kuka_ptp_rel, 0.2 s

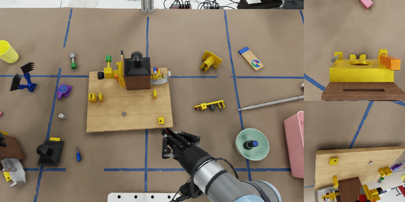R joints 1 -77 116 -45 50 243, 305 -70 186, 65 48 -58, -34 87 35, 13. L joints -36 -67 -119 -125 -118 -99, 262 525 97, -6 -4 -100, 58 -82 0, 77. Camera 187 -18 796, 35 -1 -94, 0 -100 1

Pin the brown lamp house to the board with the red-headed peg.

R: GRIP(0.1)
L: PTP_REL {A1 -2.81, A2 1.34, A3 -4.39, A4 4.30, A5 -1.81, A6 2.47}
L: GRIP(37.2)
